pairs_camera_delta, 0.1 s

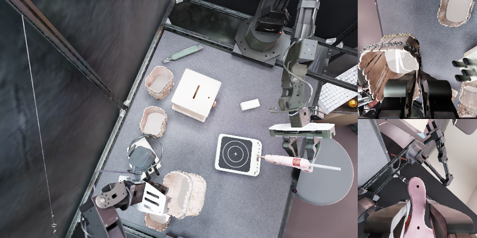R 336 124 595, 21 97 13, 61 -3 -79, 22. L -37 192 606, 56 12 82, -81 -15 57, 2. Camera 914, 0 -21 -98

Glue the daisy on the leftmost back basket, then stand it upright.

R: position x=+0 y=+0 z=+0 grip=-22 | L: position x=+35 y=-26 z=+2 rotation rx=-1.4 ry=+5.6 rz=+3.6 grip=-2
